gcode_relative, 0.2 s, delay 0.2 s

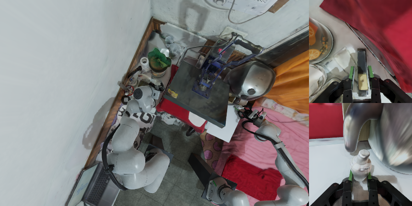R 688 -167 10, 28 83 -48, 96 -25 13, 32. L 531 533 76, 34 -26 -90, -61 -79 0, 35. Camera 377 489 1319, 3 2 -100, 41 -91 0

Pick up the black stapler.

T1 G91 G1 X0.0 Y0.0 Z0.0 A0.0 B0.0 C0.0 S45.2
T2 G91 G1 X5.3 Y-3.6 Z-13.3 A0.0 B-0.1 C-0.4 S34.5
